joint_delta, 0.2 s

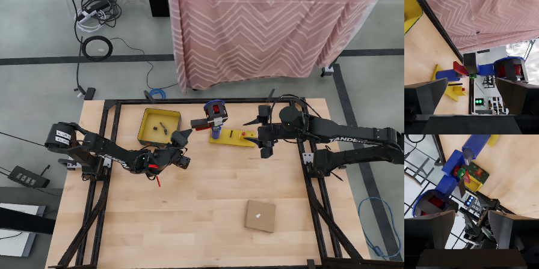R joints -16 55 40 -15 0 -37, 95 -144 220, 25 83 -50, -85 -6 -53, 44. L joints -5 92 34 39 -54 86, 106 80 166, 76 -62 -19, 1 -28 96, 79. Camera -299 27 1019, 43 -1 -90, -2 -100 0

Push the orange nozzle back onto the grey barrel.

done
